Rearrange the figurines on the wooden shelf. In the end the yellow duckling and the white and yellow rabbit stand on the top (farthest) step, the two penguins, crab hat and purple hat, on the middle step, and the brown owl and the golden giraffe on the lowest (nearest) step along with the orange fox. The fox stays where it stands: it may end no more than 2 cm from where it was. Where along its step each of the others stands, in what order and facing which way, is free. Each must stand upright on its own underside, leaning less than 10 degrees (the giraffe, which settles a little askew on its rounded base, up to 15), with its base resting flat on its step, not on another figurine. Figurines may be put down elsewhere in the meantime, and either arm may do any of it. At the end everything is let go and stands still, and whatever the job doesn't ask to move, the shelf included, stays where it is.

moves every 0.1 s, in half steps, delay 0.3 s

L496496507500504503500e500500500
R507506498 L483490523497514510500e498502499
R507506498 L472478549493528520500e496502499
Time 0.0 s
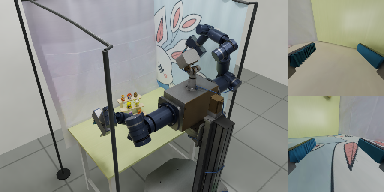C535 R581716697463583541446445563092e625650597 L421785565467585541553553434092e488767560

R504504498 L463462578491540532500e496502499
L462452607491552539500e493502499
L473446631488560545500e490502499
L489442653487566549500e490504499
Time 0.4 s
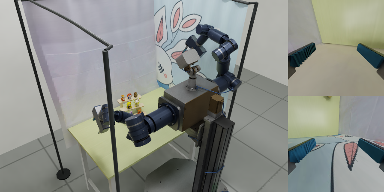C535 R581716697463583541446445563092e625650597 L419782571465583543542555428092e488767560

L509448670489570551500e488504498
L534458677487572549500e487504497
L559476675486572548500e486504498
L577496667487570544500e485506496
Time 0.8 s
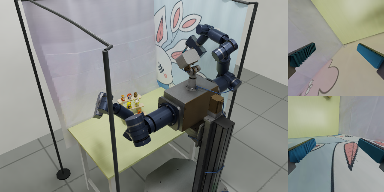C535 R581716697463583541446445563092e625650597 L414769603460573555479552417092e486767560

L590520651486568538500e485506496
L596540631489562532500e485506496
L594556608488554527500e485508496
L584566584488546521500e485506496
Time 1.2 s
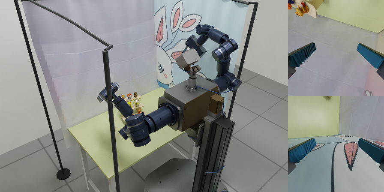C535 R582716697464583541446445563092e625650597 L428765640469567568425527440092e483768560

L571568562490538515500e487504497
L555562544491530511500e490504497
L536550528494520508500e491502498
L518530515496510505500e493500499
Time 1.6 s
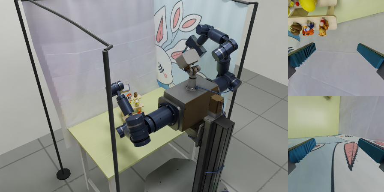C535 R582716697464583541446445563092e625650597 L447777662484568571404506473092e480769559

L505512504e497500500
hold
hold
hold
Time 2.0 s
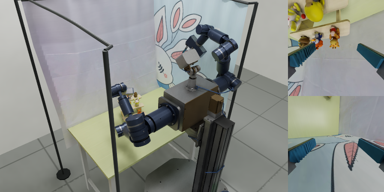C535 R582716697464583541446445563092e625650597 L455785667489571570401500485092e479770559

hold
L499506502500500500460
L500506503500500500460
L500508503498500499465
L500508503500500500483
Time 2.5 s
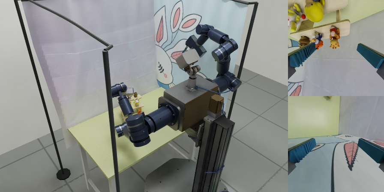C535 R582716697464583541446445563092e625650597 L455785668489571570401500485083e479770559

L500514506500502500494
L501520508
L501524511
L501524511501502498500
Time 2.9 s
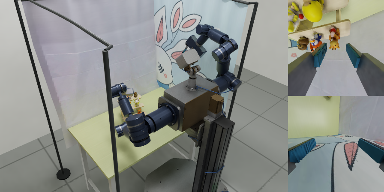C535 R582716697464583541446445563092e625650597 L454787668489571570401500485042e479770558

L499522510
L498522512
L499516510500502500500
L500510506
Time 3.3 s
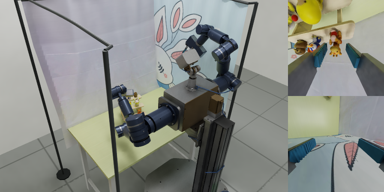C535 R582716697464583541446445563092e625650597 L455791671491570570401500487041e479771558

L499504502500500500460
L499500502500500500460
L500500500500500500474
L498500499500500500476
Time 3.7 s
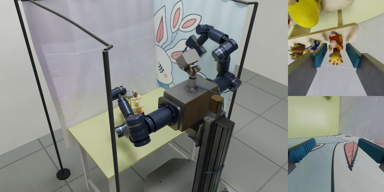C535 R582716697464583541446445563092e625650597 L455794672492571570401500488041e479771558

L498500499500500500477
L500500500500500500477
L503490487
L508480472
L508476462497492500490
L509474458496484499490
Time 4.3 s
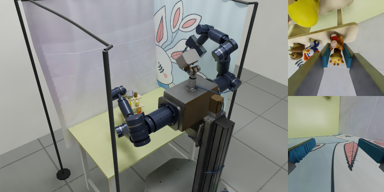C535 R582716697464583541446445563092e625650597 L455794672491571570401500488024e479771558

L508476462496482499490
L504480467496482499490
L503488481497490500490
L501498496
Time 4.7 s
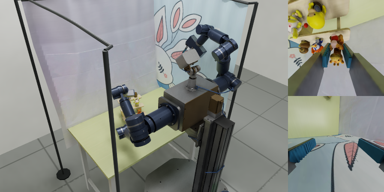C535 R582716697464583541446445563092e625650597 L456788664486572568402500480024e481773557

hold
hold
hold
hold
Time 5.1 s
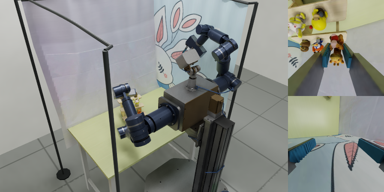C535 R582716697464583541446445563092e625650597 L456786661482573566403500474024e483773557

L502512494e505508494
L507542480e519530474
L509576461500502497490e536554452
L512596442e548566433
L511598434e553564425
L513582438499498502490e550550432
L510552457e534530453
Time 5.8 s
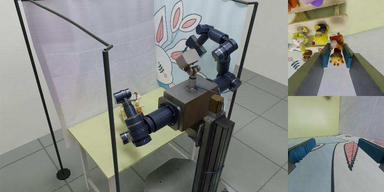C535 R582716697464583541446445563092e625650597 L458797655483573567403500475024e489780550

L504522483e514512480
L500506497
hold
hold
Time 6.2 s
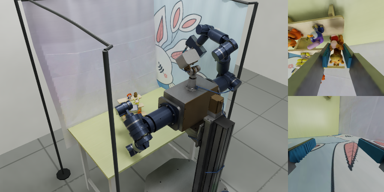C535 R582716697464583541446445563092e625650597 L460811645483573566403500474024e497789539

hold
L499510502
L499520504
L499526504
L500528503
L500528503
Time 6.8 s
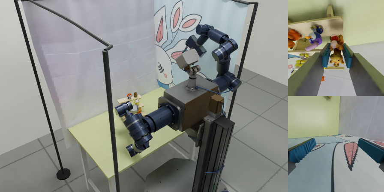C535 R582716697464583541446445563092e625650597 L460812645482573566403500474024e497790538

L500526503
L500518500
L500512500
L500506500500500500514
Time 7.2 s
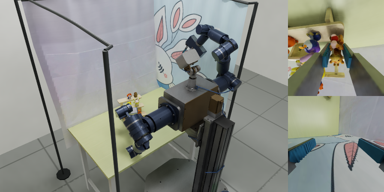C535 R582716697464583541446445563092e625650597 L459818646482573566403500474024e497791537

L500502500500500500511
L500500500500500500505
hold
hold
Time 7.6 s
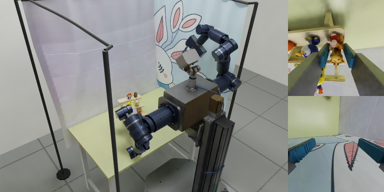C535 R582716697464583541446445563092e625650597 L459820646482573566403500474033e497791536

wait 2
L505472488
L508446475
L502432491500494500500
L497426513503490500500
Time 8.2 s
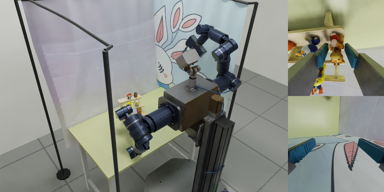C535 R582716697464583541446445563092e625650597 L460819645482573566403500474035e497791536

L515432538504488501500
L535446555503488503500
L543450557503490503515e504464545
L543452552504488501515e496466541
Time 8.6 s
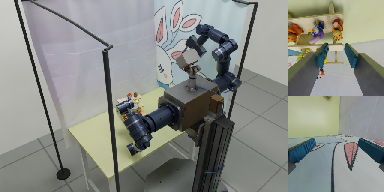C535 R582716697464583541446445563092e625650597 L461806645479572566405500469035e498788541

L522472529502494501500
L508490509
hold
hold
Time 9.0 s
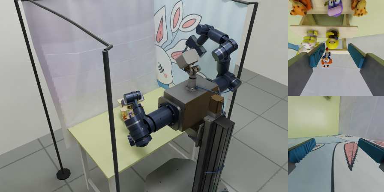C535 R582716697464583541446445563092e625650597 L469796656473571565408501461050e500781549

hold
L498508509
L497516516
L496520517
L496520517e472504502
L496520517e467504501
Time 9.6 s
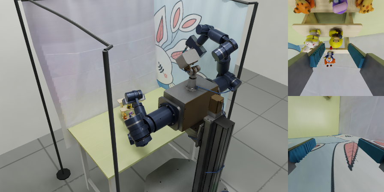C535 R582716697464583541446445563092e625650597 L470796657473571565408500462050e500780550

L493518518
L493518518
L493520518
L494514513
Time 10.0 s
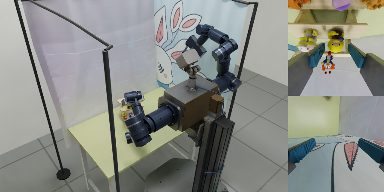C535 R582716697464583541446445563092e625650597 L468801661473571565408500461050e496781551

L496508507e480500502
L497502503500500500460e482502500
L497500500500500500460
L500500500500500500463
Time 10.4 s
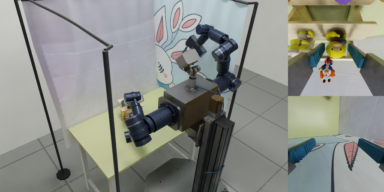C535 R582716697464583541446445563092e625650597 L467805664473571565408500461050e495780552

L500500500500500500463
L500500500500500500463
L490468494
L481434489
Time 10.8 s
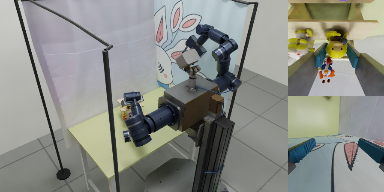C535 R582716697464583541446445563092e625650597 L467805665473571565408500461038e492780552

L465418502
L453418518
L449430536
L447444547
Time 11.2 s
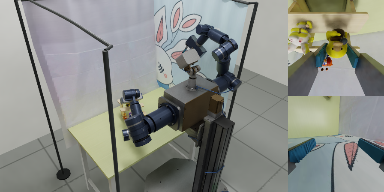C535 R582716697464583541446445563092e625650597 L464796664473571565408500461038e490777554

L468468528e466462521
L491486508e483490504
hold
hold
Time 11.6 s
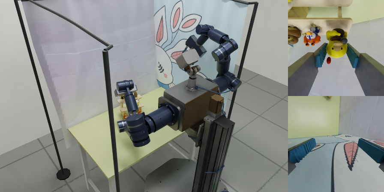C535 R582716697464583541446445563092e625650597 L454784670473571565408500461038e483767562

hold
L497510503
L495522506
L495526506
L495526506
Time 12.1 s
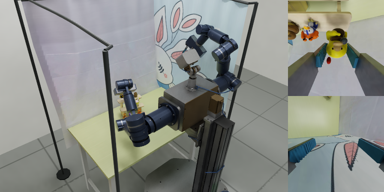C535 R582716697464583541446445563092e625650597 L453783671473571565408500461038e481766562

L496526505
L497526503
L499520502
L499512502
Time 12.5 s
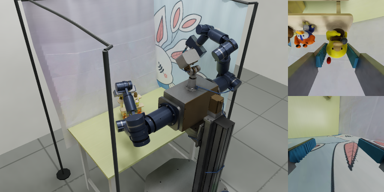C535 R582716697464583541446445563092e625650597 L452788672473571565408500461038e481767562

L500504500500500500516
L500502500500500500517
L500500500500500500512
hold
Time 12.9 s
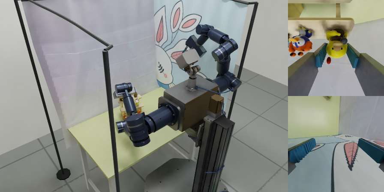C535 R582716697464583541446445563092e625650597 L452791673473571565408500461038e481768561

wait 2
L506490487
L512478471
L521474466500508500500
L526474467500516500500
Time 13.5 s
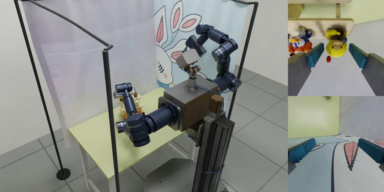C535 R582716697464583541446445563092e625650597 L452791672473571565408500461055e481768560

L523478472500518500492e482514487
L522482477500518500492e481510489
L513490488500510500500
L503498497
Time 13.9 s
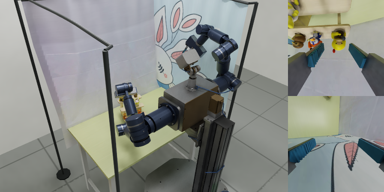C535 R582716697464583541446445563092e625650597 L456785666477570567405500468052e481772558

hold
hold
L504510495e504506495
L514532483e518526481
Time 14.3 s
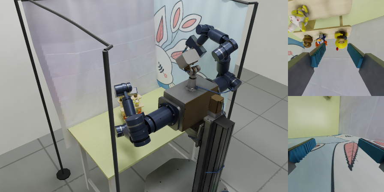C535 R582716697464583541446445563092e625650597 L458783664481570569403500474048e479773556

L526556467e537548463
L537574453e554560446
L545580441e564564434
L548576433e569558427
L544566435e566546430
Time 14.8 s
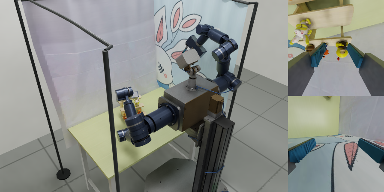C535 R582716697464583541446445563092e625650597 L462792658481570569404500474048e484780551

L535548446e555532441
L521528466e535518464
L509512486e514506486
L503502497
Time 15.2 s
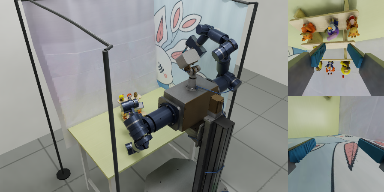C535 R582716697464583541446445563092e625650597 L470805647481570569403500474048e496790538

hold
hold
hold
L499508507500500500505
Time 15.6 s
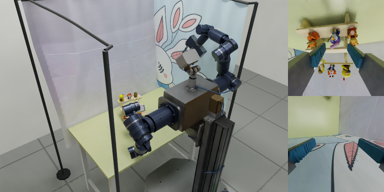C535 R582716697464583541446445563092e625650597 L473808642482571568403500474048e501792534

L500516513500500500505
L500518513
L500516513
L500516513
L498518514
L497518513
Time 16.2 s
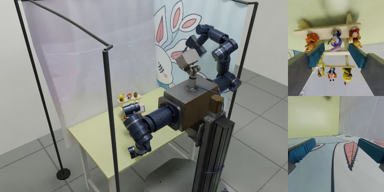C535 R582716697464583541446445563092e625650597 L473812645482571568403500474052e501792534

L497516513
L497516513
L497516513
L498512512
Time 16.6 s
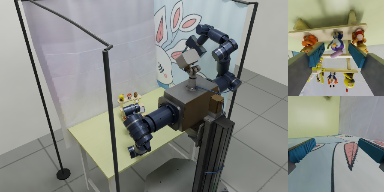C535 R582716697464583541446445563092e625650597 L473815647482571568403500474052e500792534

L498508509
L499502504500500500460
L499500502500500500460
L500500500500500500464
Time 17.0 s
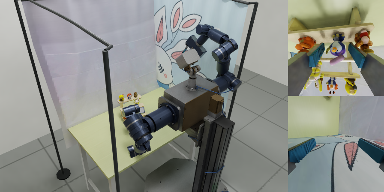C535 R582716697464583541446445563092e625650597 L472818650482571568403500474052e500792535

L500500500500500500464
L500500500500500500464
L496470505
L492442506
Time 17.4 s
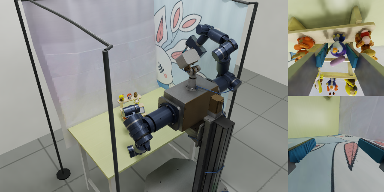C535 R582716697464583541446445563092e625650597 L472819650482571568403500474037e499792535

L478428520
L464426533
L458434540e449460554
L457444545e447458550
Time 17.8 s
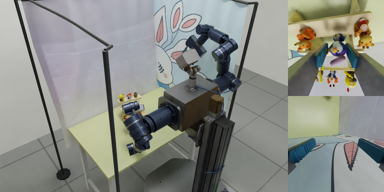C535 R582716697464583541446445563092e625650597 L471811651482571568403500474037e497789539

L472470526
L492488509
hold
hold
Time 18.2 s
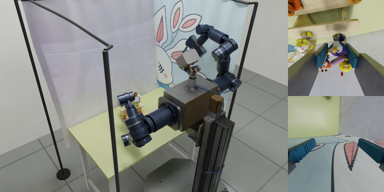C535 R582716697464583541446445563092e625650597 L463799659481571568403500474037e490782549

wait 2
L500508503
L499516504
L499520504
L497520503
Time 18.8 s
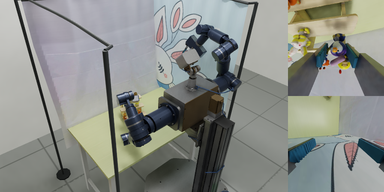C535 R582716697464583541446445563092e625650597 L462798660482571568403500474037e489781550

L497520503
L497520503
L499516502
L500512500
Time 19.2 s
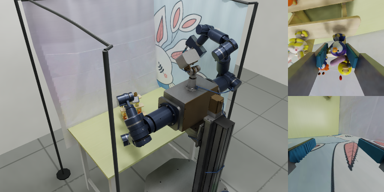C535 R582716697464583541446445563092e625650597 L462801661482571568403500474037e489782549

L500504500500500500518
L502500501500500500518
L502500501500500500513
hold
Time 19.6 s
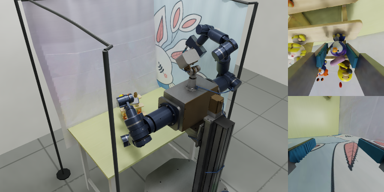C535 R582716697464583541446445563092e625650597 L461805661482571568403500474037e489783548

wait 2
L498456499
L498410499
L527410530504496501500
L552428559509490502500
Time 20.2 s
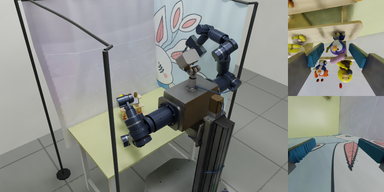C535 R582716697464583541446445563092e625650597 L462804661482571568403500474055e489782549

L568436560510490503500e522456539
L570438551509488505500e519456537
L563448537509488505488
L559452526509490505488
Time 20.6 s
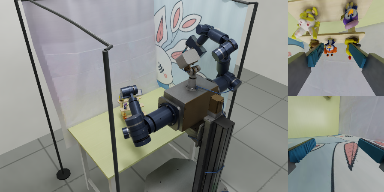C535 R582716697464583541446445563092e625650597 L468788668478568570405501469055e492774557

L534474513505494504500
L512490505e493494505
Le487500502
hold
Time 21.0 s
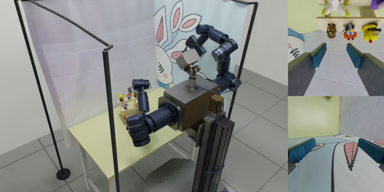C535 R582716697464583541446445563092e625650597 L481778675470563572408500461044e497767562

hold
hold
L500510506
L501520511
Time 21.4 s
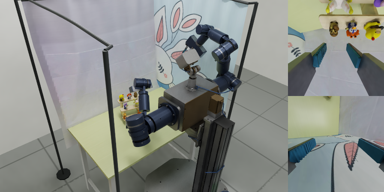C535 R582716697464583541446445563092e625650597 L482777676470563572408500461044e496766563

L500522513
L501522511e477500502
L501522511e472500502
L495522512
L497522513
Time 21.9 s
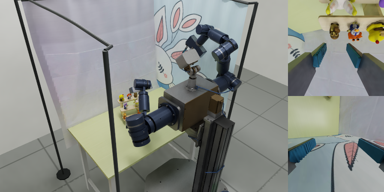C535 R582716697464583541446445563092e625650597 L482781678470563572408500461044e496766563

L498522512
L498522512
L498522512e482496503
L497522513e479496503
